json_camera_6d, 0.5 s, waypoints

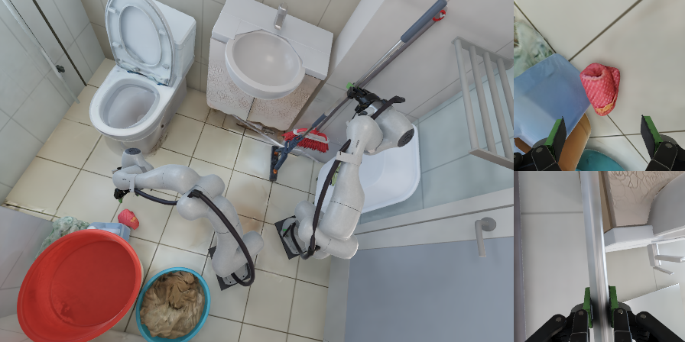R 401 -357 1008, -28 -72 63, -92 2 -40, 21. L -718 153 1333, -37 72 58, 59 -30 75, 88. Camera 1599, 24 -36 -90
{"right": {"position": [0.401, -0.357, 1.008], "rotation": [-0.276, 0.691, 0.668, -0.918, 0.015, -0.395], "gripper": 0.021}, "left": {"position": [-0.718, 0.153, 1.333], "rotation": [-0.718, -0.622, 0.314, 0.587, -0.298, 0.752], "gripper": 0.088}}

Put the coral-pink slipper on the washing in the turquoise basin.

{"right": {"position": [0.428, -0.334, 1.057], "rotation": [-0.294, 0.685, 0.666, -0.906, 0.023, -0.423], "gripper": 0.000}, "left": {"position": [-0.740, 0.208, 1.360], "rotation": [-0.660, -0.669, 0.343, 0.676, -0.328, 0.660], "gripper": 0.088}}
